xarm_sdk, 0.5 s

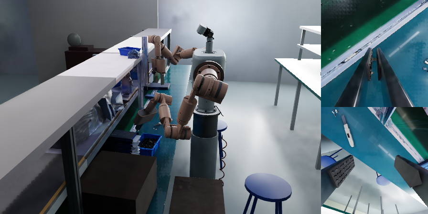R 359 -430 268, -5 1 -100, 63 -77 -4, 82. L 451 -37 46, 46 -35 -82, -62 -78 -2, 8. Camera 41 1769 873, 13 -93 -34, -99 -14 0
right.set_servo_cartesian([358.8, -430.4, 267.8, -177.5, 1.7, 39.3])
right.set_gripper_position(848)
left.set_servo_cartesian([451.2, -37.4, 46.3, -178.8, -35.2, -39.1])
left.set_gripper_position(81)

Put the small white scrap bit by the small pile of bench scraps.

right.set_servo_cartesian([359.0, -430.5, 267.7, -177.6, 1.7, 39.4])
left.set_servo_cartesian([390.1, -89.2, 61.6, -180.2, -39.3, -68.5])
left.set_gripper_position(47)
